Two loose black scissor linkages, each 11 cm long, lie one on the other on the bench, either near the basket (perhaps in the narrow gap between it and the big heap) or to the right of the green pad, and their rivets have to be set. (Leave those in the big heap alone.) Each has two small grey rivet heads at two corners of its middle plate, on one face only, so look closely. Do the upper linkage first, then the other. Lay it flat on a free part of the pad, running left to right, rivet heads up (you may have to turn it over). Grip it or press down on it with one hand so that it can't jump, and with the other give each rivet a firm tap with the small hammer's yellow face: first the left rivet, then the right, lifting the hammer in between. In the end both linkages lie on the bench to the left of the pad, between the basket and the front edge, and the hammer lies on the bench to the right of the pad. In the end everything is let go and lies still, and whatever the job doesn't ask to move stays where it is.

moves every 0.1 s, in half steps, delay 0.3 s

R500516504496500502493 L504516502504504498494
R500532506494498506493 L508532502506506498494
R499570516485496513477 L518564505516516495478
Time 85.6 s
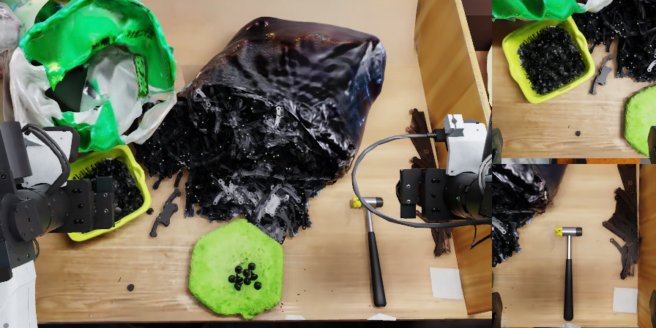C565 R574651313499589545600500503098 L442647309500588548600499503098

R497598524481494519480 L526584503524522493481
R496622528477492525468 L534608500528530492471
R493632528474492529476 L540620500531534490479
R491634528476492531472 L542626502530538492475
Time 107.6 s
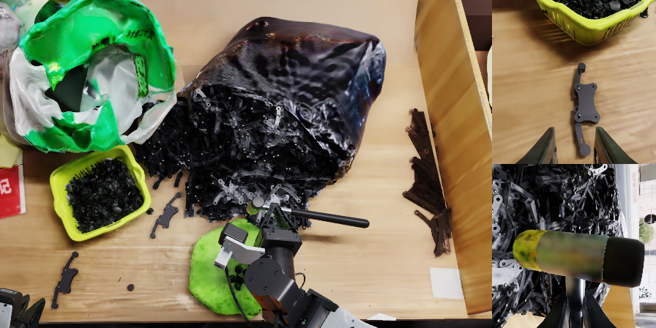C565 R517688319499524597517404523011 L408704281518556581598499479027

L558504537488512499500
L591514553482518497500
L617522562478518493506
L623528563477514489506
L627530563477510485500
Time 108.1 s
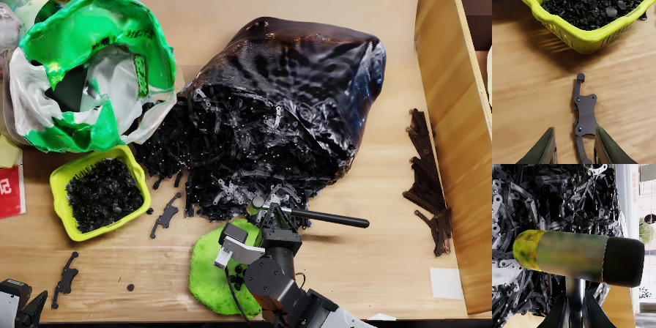C565 R517688319499524597517404523011 L412702286519557580596505473027

L623534559479504483500
L619538556483498479500
L615540554485494475500
L594550541483492473500
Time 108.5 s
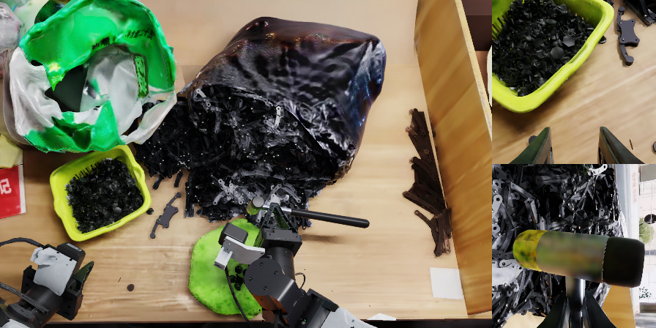C565 R517688319499524597517404523011 L431702300529560574589511457032

L575558528483488475500
L542564510481486481500
L522566495477486485500
L507552488480488493500
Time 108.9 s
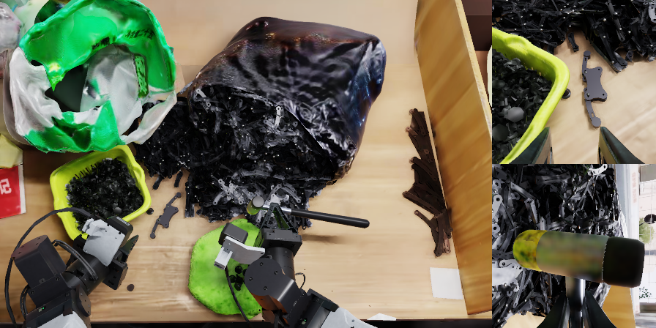C565 R517688319499524597517404523011 L449702312538555575586510450032

L503540488484492497500
L503534488488494499500
L501532488488496501500
L503532488488496501500
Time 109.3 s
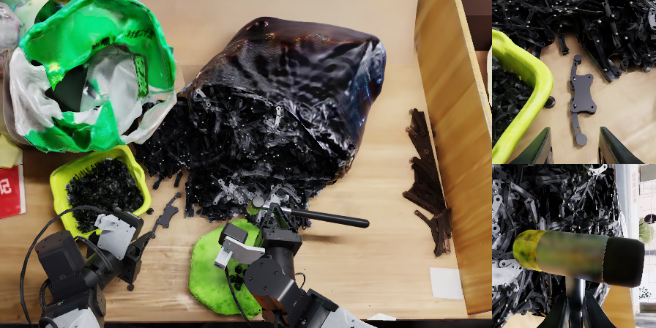C565 R517688319499524597517404523011 L453707314539555574588501453032

L503532488488496501500
L503532488488496501500
L503532488488496501500
L503532488490496501500
L503532488490496501500
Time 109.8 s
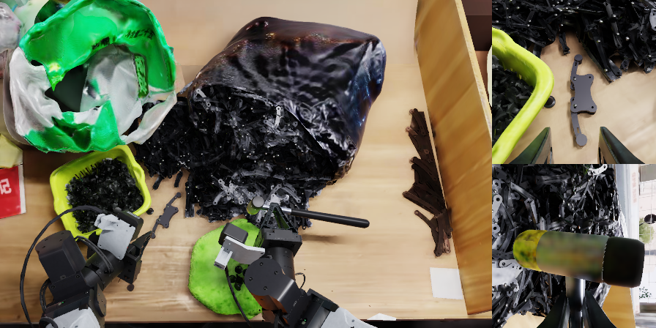C565 R517688319499524597517404523011 L453707314539555574588500453032

L503532486488496501500
L503532486488498501500
L503532486490498501500
L503532486490498501500
L503532486488498501500
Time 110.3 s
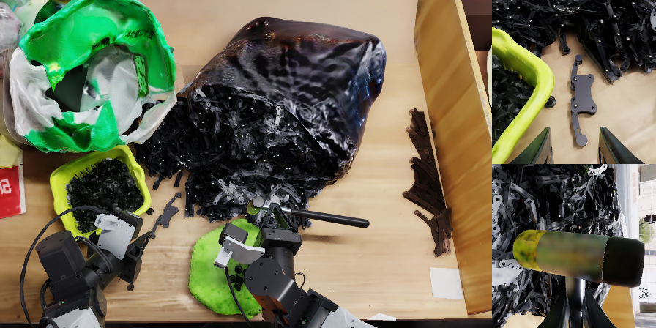C565 R517688319499524597517404523011 L453707314539555574589500454032

L503532486488498501500
L503532486488498501500
L503532486490498501500
L503532488490498501500
L503532486488498501500
L503532486488498501500
L503530488490498501500
L503530488490498501500
L503530488490498501500
L503530486490498501500
L505536490490498501500
L506540494492498502500
L510552501492498502500
L514566501490498501500
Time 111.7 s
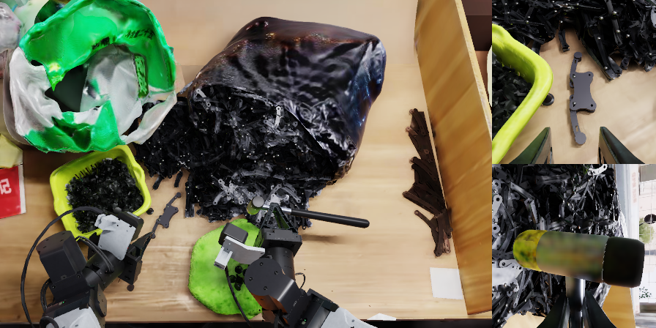C565 R517688319499524597517404523011 L453708314539556573589499454032

L514572497488498501500
L510570493488498499500
L507556490488496499500
L505544486490496499500
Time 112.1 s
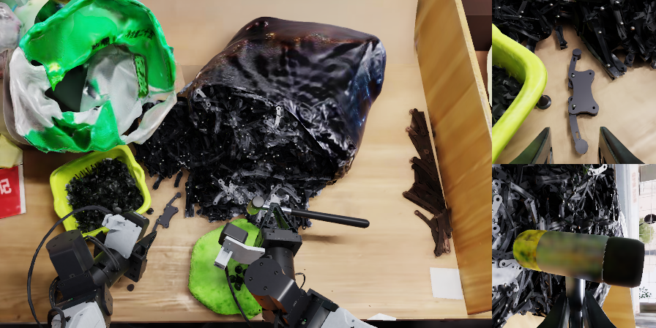C565 R517688319499524597517404523011 L455713316539555574588501452032

L503530488492496502500
L503524488492496502500
L501520488492498502500
L501520488492498502500
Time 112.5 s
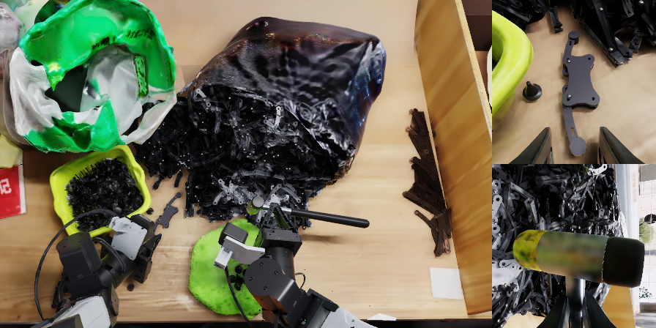C565 R517688319499524597517404523011 L456719317540556573588500452032

L501518490494498502500
L501518490492498502500
L501518490492498502500
L501518490494498502500
L501518490494498502500
L501518490494498502500
L501518490494498502500
L501518490494498502500
L501516490494498502500
L501516490494498502500
L500514492494498502500
L500514492494498502500
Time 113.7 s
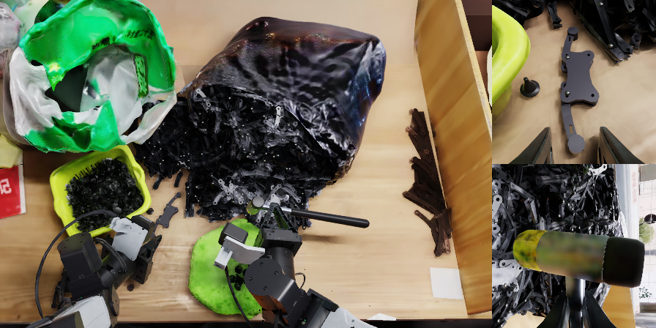C565 R517688319499524597517404523011 L456720316540557572588499452032

L500514492494498502500
L500514492
L500514492
L502512492
L502512492
L502508492
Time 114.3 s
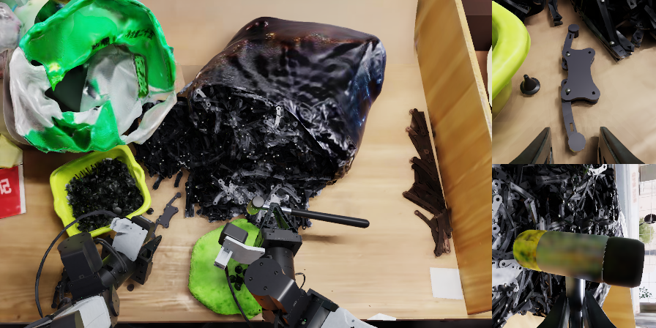C565 R517688319499524597517404523011 L456720316539557572588499453032

L502506492
L502506492
L502506494
L500506494496498502481
L500506494496498502481
L502506494496498502490
L502506494
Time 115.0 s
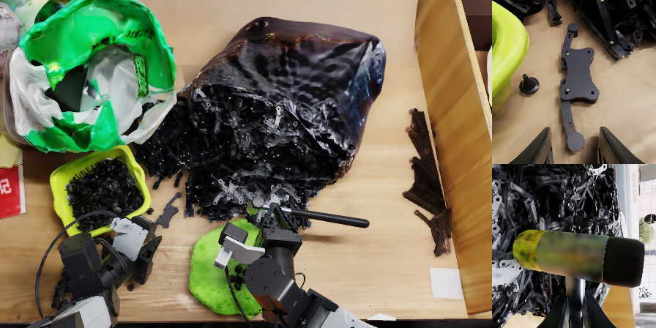C565 R517688319499524597517404523011 L456720316539557572588499453028

L502506492
L502506492
L502506492496500500486
L502506492496500500486
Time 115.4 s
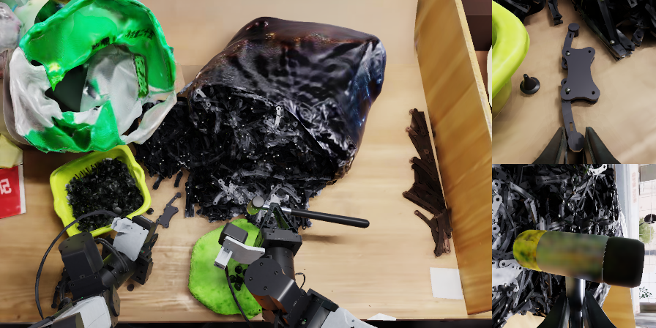C565 R517688319499524597517404523011 L456720316539558572588500453014

L502504494498500500491
L502506492496500500491
L502506492496498500491
L502504494
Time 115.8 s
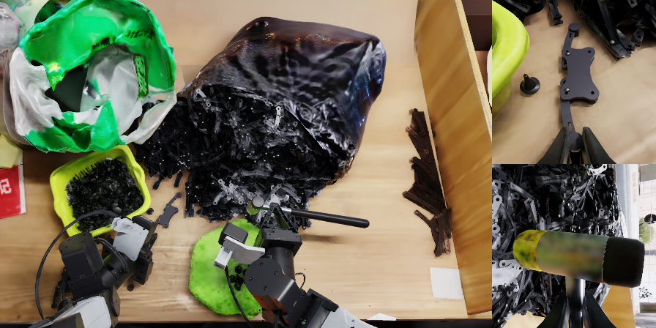C565 R517688319499524597517404523011 L456720316538558572588500453011

L502506492
L502494494
L502484496
L502456502498500500491
L499430512
L511404519506516506491
L523384525509530511491
L549388521511558513491
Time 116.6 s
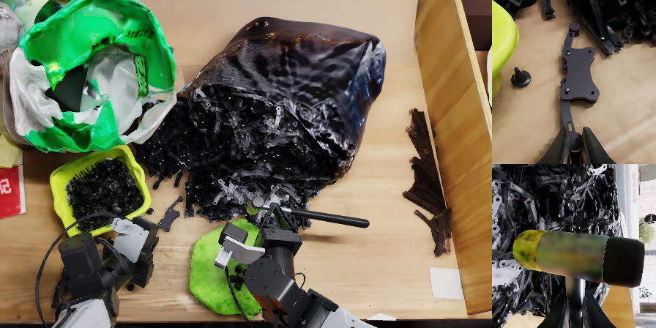C565 R517688319499524597517404523011 L457719313540561568588495453011

L573398512513578513491
R486502491498494498490 L590424501520594509491
R473504485496488494490 L596448495522600503491
R446510469493478490490 L597480487524602493491
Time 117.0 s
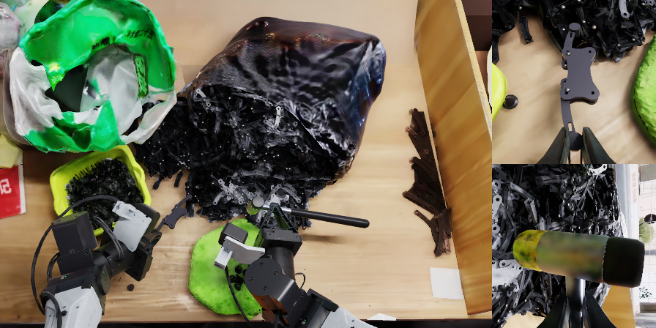C565 R517688319499524597517404523011 L462706313549568555580491440011

R418514454491468485490 L597498487529600486491
R416520457493468486490 L581522488529582482491
R430532466495474488490 L566534494529566480491
R459542482495484488490 L540532500525542483491
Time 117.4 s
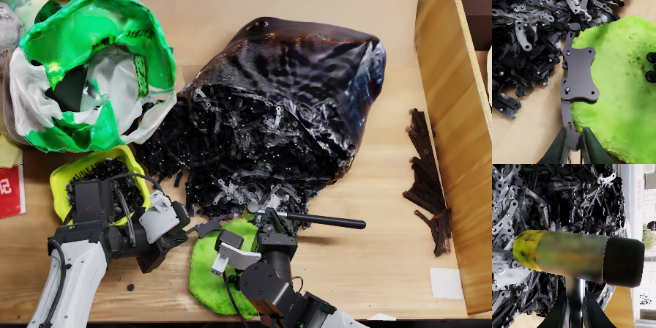C565 R513689316495527596512404527011 L477703309569568523542489410011

R477544489497490488490 L526526509523526485491
R488532493497494490490 L513512513519514489491
R494530492497494486490 L512510505511508491491
R497528490497494486490 L508506500504504494491
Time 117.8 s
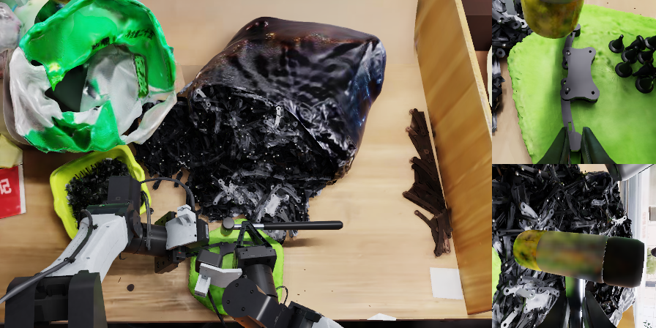C565 R504692312484528595508405530011 L485711307578563504511493401011

R497528490497494486490 L506504496
R497528490497494488490 L504504496
R497528490495496488490 L504504494
R497530490495496488490 L504504496
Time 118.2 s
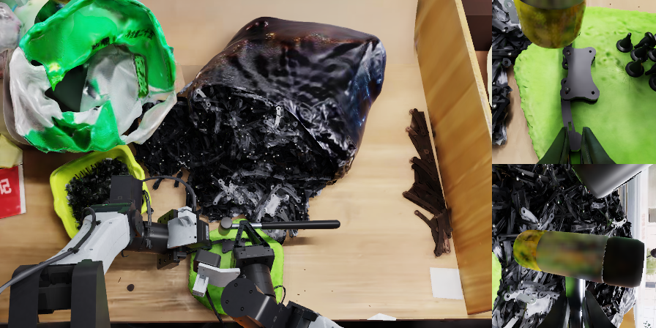C565 R503692312484528595508405529011 L486713308580560505508498400010

R499528490495496488490 L504504496
R496526492497496490490 L504504496
R496526492497496490490 L504504496
R496526492497496488490 L504504496
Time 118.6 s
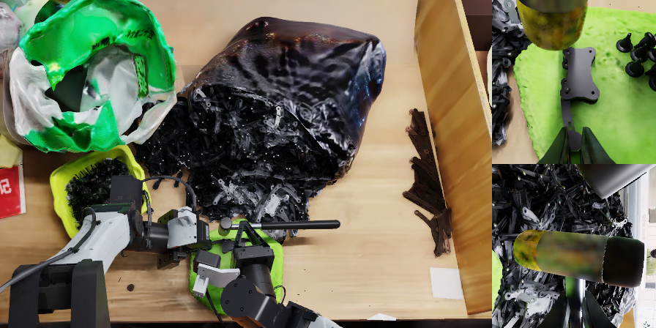C565 R503692312484528595507405529011 L486713308580560505508498400010

R496526492497496490490 L504502496
R496526492497496490490 L504502496
R498526492497496490490 L502502496
R498526492497496488490
R498526492497496488490
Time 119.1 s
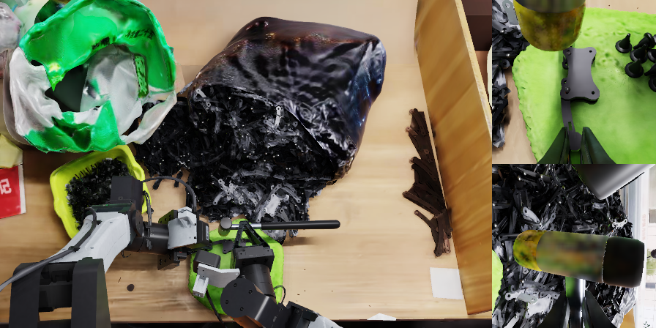C565 R503692312484528595507405529011 L487713308581559505508498400010

R498526492497496488490
R498526492497496488490
R499526490497496488490
R498522492497496490490
R500516494496498494490
R502514494498498494490
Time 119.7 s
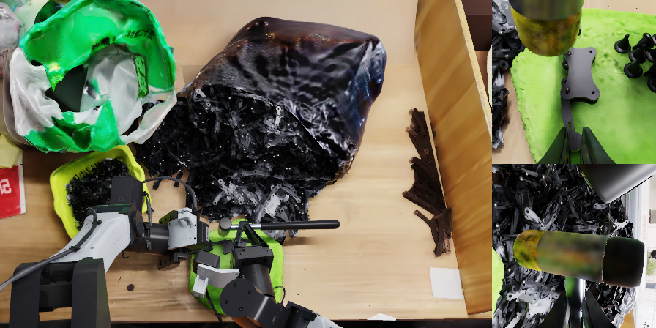C565 R503693312484528594506405530011 L487713308581559505507498400010

R502514494498498494490
R502514496498498494490
R502514496498498494490
R502514496498498494490
R502514494
R504500494500498500490
R504486494502498506490
R504486494502498506490
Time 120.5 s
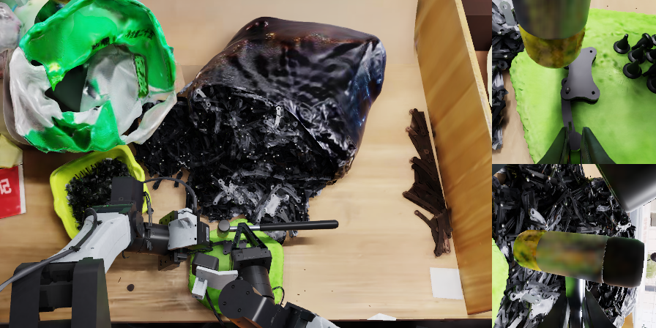C565 R502694311483529594504405530011 L487713308581559505507498400010

R506488494
R508548492493500486490
R510604493484500469490
R517644489478500455490
R525650483477500453490
R513498491500500500490
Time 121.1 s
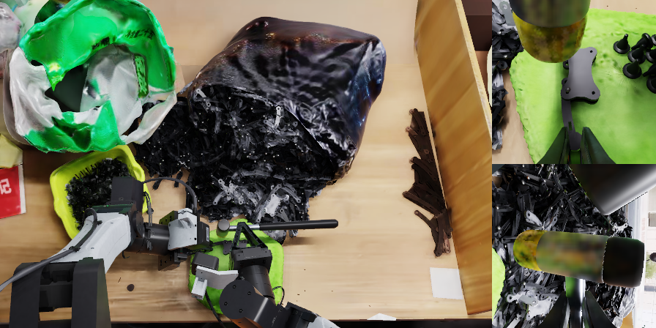C565 R502695311483530594503405531011 L487713308581559505507498400010

R504388492514494533490
R543398490514500531490
R574426498513510525490
R572496498502510502490
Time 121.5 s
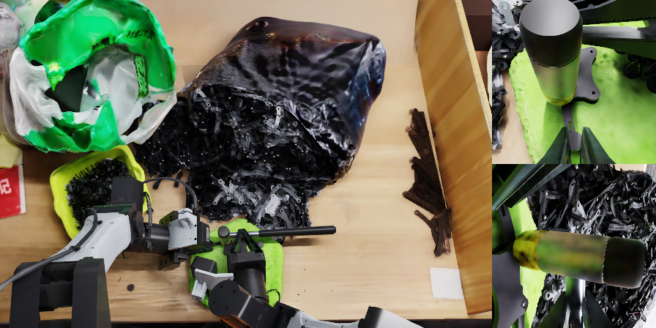C565 R503704311488534593496406534011 L487713308581559505507498400010

R546520498496506494490
R520564497489502479490
R516608495480500463490
R525646491473500450490
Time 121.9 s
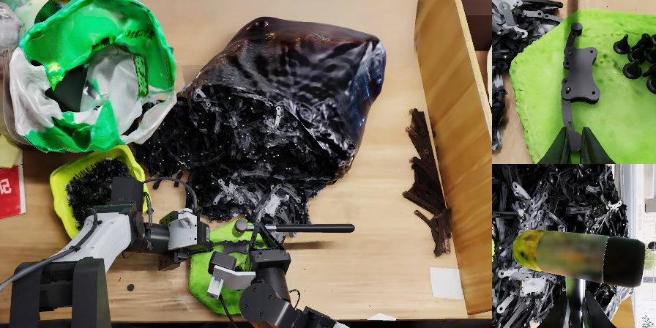C565 R510692311486526595510404528011 L487713308581558505507498400010

R535650486471500448490
R520500495498502498490
R508394496516498531490
R515398491509494525490 L500488504
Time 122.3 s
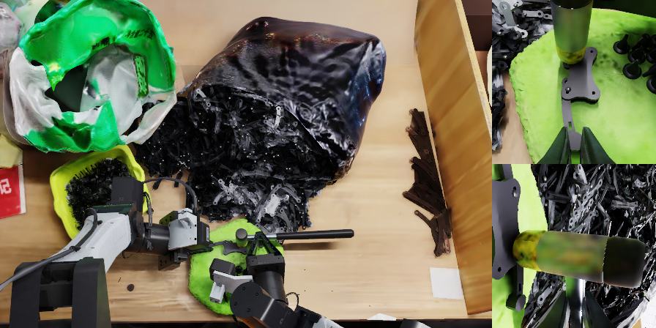C565 R511705311491535593497406534011 L487713308581558505507498400010

R516428495499498510490 L500478508
R532484492471496478490 L495452516502498502491
R535490490456494468490 L491428528506494500491
R532474492449494479490 L461418526514478501491
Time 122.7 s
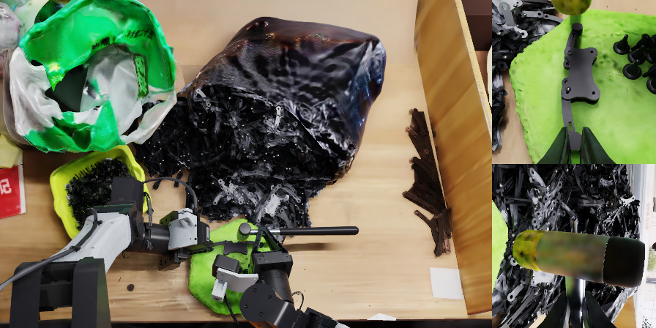C565 R513694310487531594503405531011 L487713307581558504507497400010

R525470491445496487490 L431416516516464499491
R527486487436498491490 L394438488512446497491
R527500485430500494490 L376464465506436496491
R525514483426502500490 L368484453504432494491
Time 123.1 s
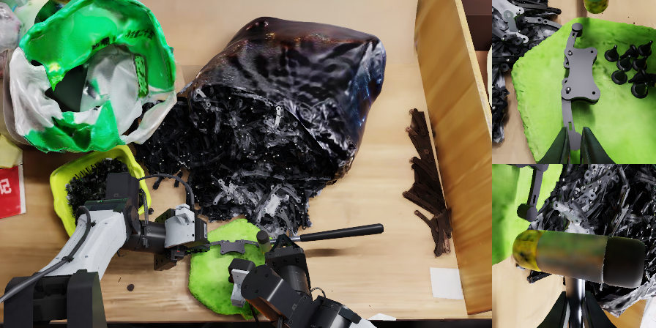C565 R523697306499559580477422558011 L484707307579561506511496401010

R523524479422502504490 L366492455508434496491
R521530475419504512490 L368502453512436499491
R521530475419506518490 L368506455516438501491
R521536473419510524490 L368514455518442505491
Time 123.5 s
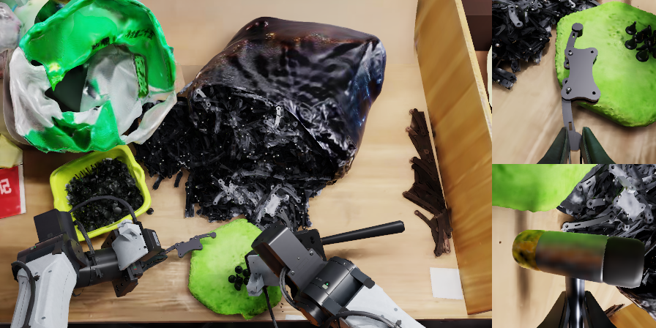C565 R532697303510586550475453585011 L462703300572561535548494412010

R522538471420512530490 L366520455518446507491
R522544471426516536490 L386534460514458505491
R524546469430518540490 L406540467514466505491
R513550473446514535490 L435540482512480507491
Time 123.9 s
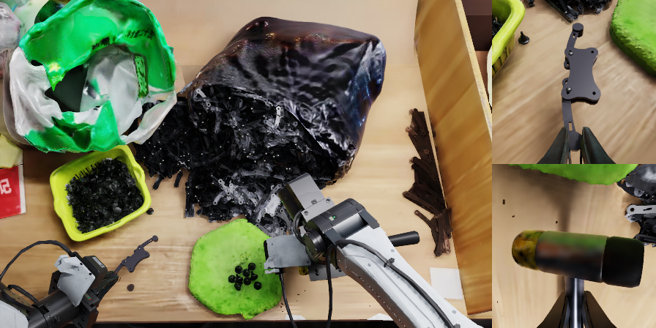C565 R540703300510599507487495599011 L440707291553559561578494438010

R503554478460508532490 L458538494510488507491
R491548483477502523490 L480526501508494504491
R487548483485500517490 L486514501508496502491
R489538475485500511490 L488502503508496502491
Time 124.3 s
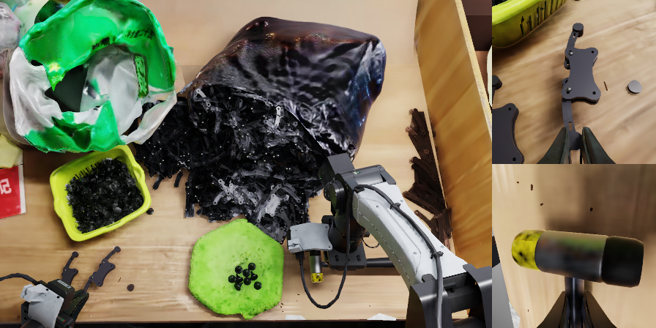C565 R547712297496596473498527596011 L426715285541558571588495453010

R494530470483502509490 L486496503508496504491
R496518470486502507490 L484492505508494504519
R496512472488502507490 L484492505508494504519
R495508474488502507490 L484492505508494504514
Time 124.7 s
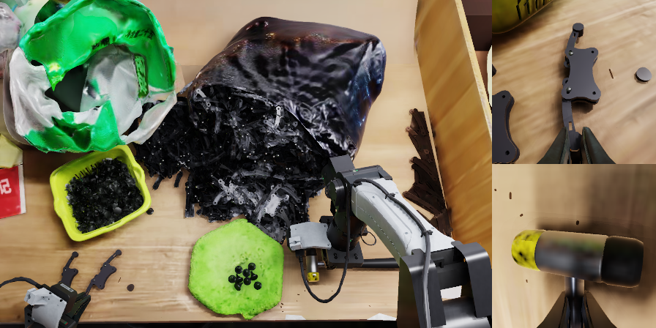C565 R546718298491595471496529596011 L426719284541557571588495453010

R495508474488502507490 L484490505508494504500
R495508474488502507490 L484490505506494502500
R495506474488502507490 L484490505508494502500
R495506474488502507515 L484490505508494504500
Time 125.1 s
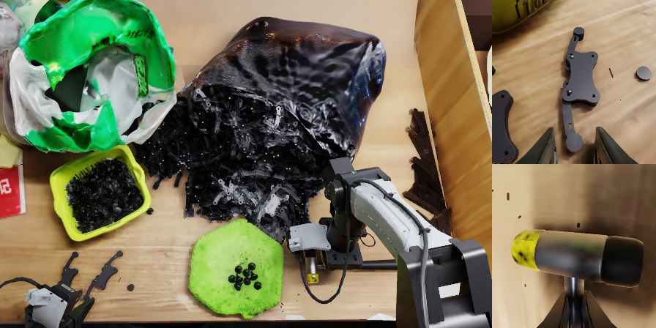C565 R546719298490595470496530595011 L426719284541557571588496453027

R497508474488502505515 L484490505508494504500
R497508474488502505512 L484490505506494502500
R497506474488502505500 L482490505508494504500
R497508474488502505500 L482490505508494504500
R497508474488502505500 L482490505508494504500
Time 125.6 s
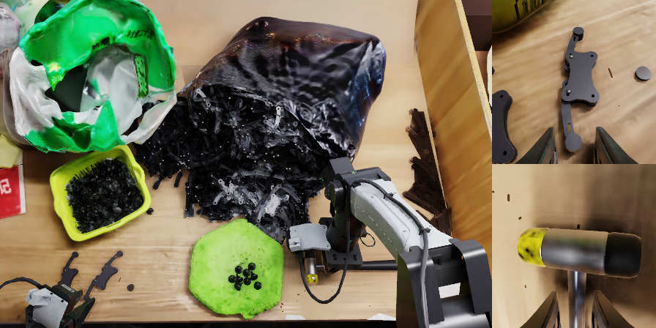C565 R546719298490595470496530595024 L427719284541557571588496453027

R497508474488502505500 L482480505508494504500
R497508474488502505500 L484470505508494504500
R499500478488502505500 L482442503508492504500
R501490484490500505500 L478414501508488506500
R502464496492500504500 L464394500507482512500
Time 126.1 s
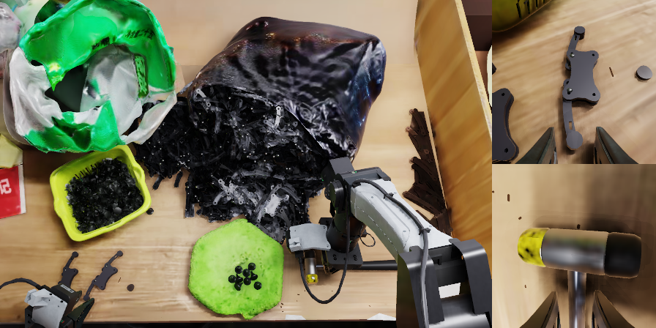C565 R546719298490595469496530595024 L426719284541557571588496453027

R504438508 L458384496507476512500
R501412526 L462402496508476508500
R502400534508500504500 L466422498508478508500
R500412530510500505505 L474450503508484504500
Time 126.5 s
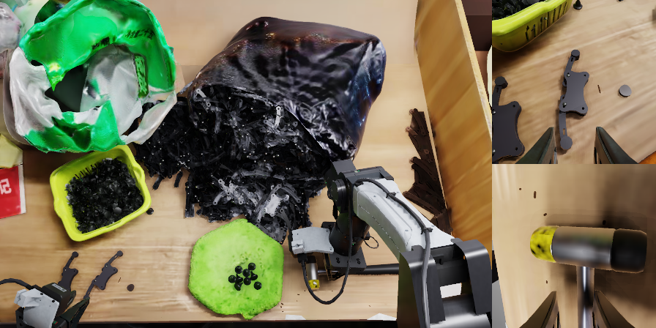C565 R547716294489592463496537593024 L427708282538557573590495457027

R501426526512500505505 L478464505508490504500
R499452518510500505500 L482472507508492502500
R497470514510500503500 L482472507508492504500
R498480508508500502500 L482472507508494504500
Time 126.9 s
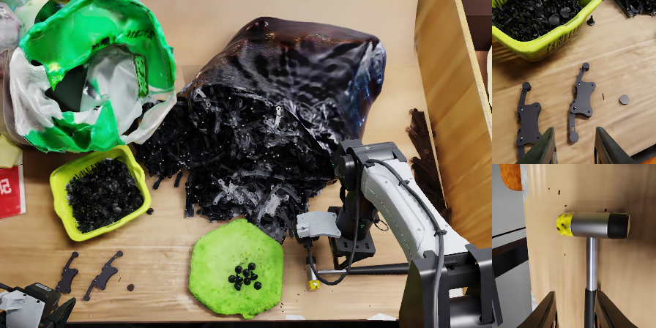C565 R548703297489591461497539592028 L424699281531558575593497464027

R498480506508500502500 L481472509508494504500
R498480506508500502500 L481474509508494504500
R498480506508500502500 L481474509508494504500
R498480506508500502500 L481474509508494504500
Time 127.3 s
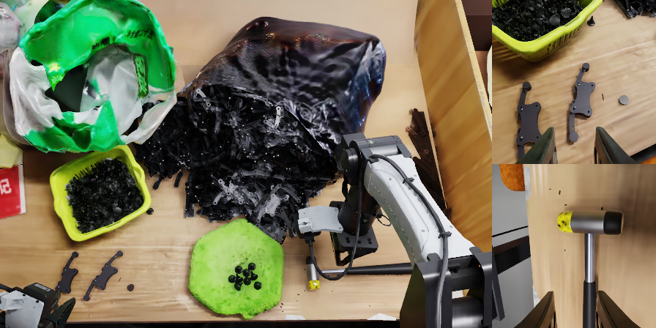C565 R548701298488592462497538592029 L424699281531558575593496465027

R498480506508500502500 L482474507508494504500
R498484506506500502500 L481474509508494504500
R498490504 L481474509508494504500
R498496502 L481474509508494504500
L482474507508494504500
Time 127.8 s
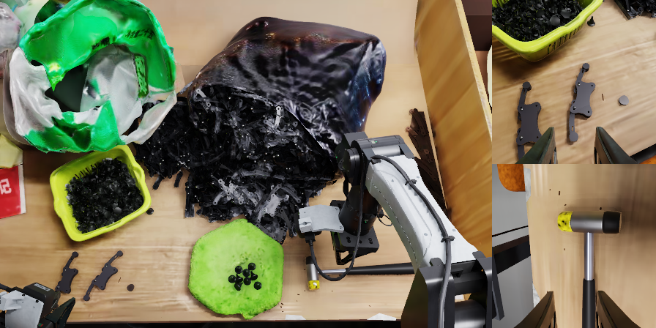C565 R548699299488592464496536593029 L424699281531558575594496465027

L482474507508494506500
L486478507508494504500
L488480505508496502500
L488482505506496502500
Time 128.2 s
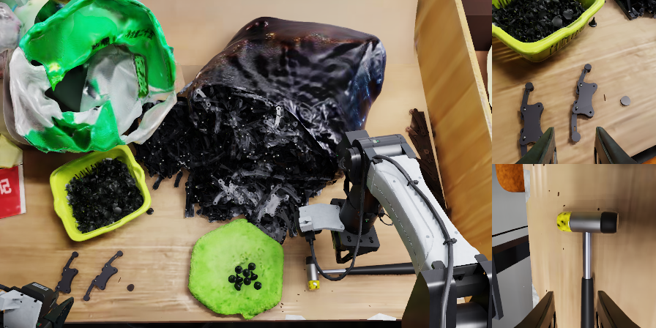C565 R548698299488593465496535594029 L424698281530558576594497465027

L488482505506496502500
L490484505506496502500
L490484505506496502500
L490484505506496502500
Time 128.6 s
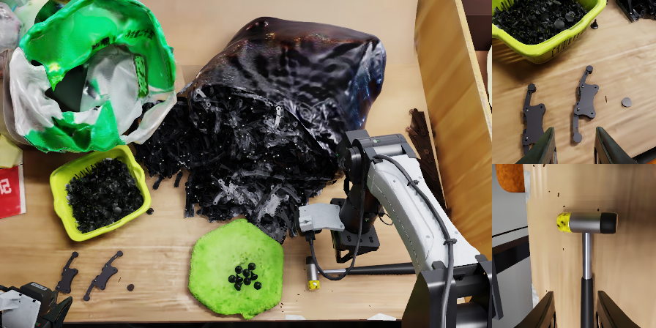C565 R547698299487593465496535594029 L423698281530558576594497466027

L490484505506496502500
L490484505506496502500
L490484505506496502500
L490486505506496502500
L494490504
L496494502
L498496500
L498496500
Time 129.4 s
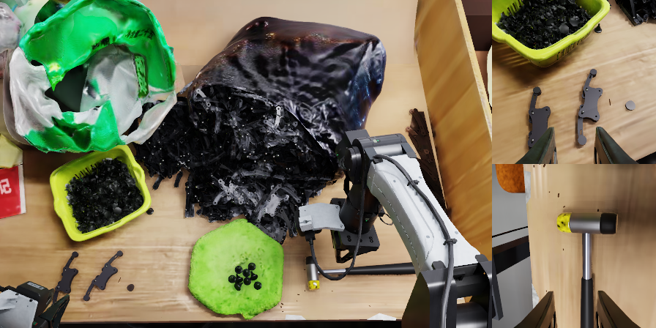C565 R547698299487593465496535594029 L422696282528556578594498467027

hold
hold
hold
hold
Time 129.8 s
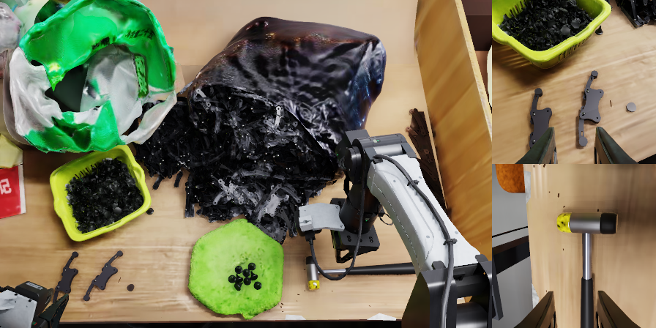C565 R547698299487593465496535594029 L422696282528556578595499467027

hold
hold
hold
hold
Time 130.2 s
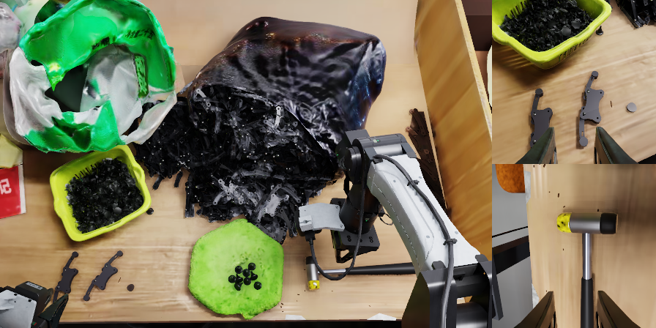C565 R547698299487593465496535594029 L422696282528556578595499467027

hold
hold
hold
hold
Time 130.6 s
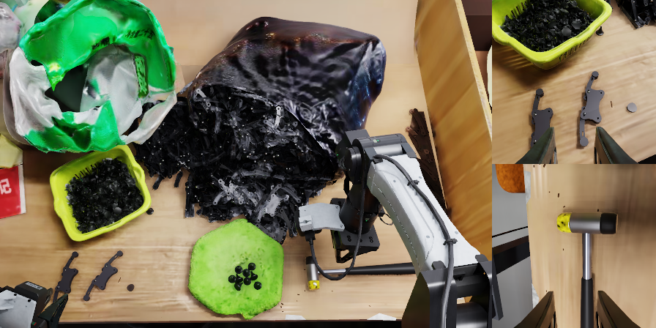C565 R547698299487593465496535594029 L422696282527556578595499468027

done
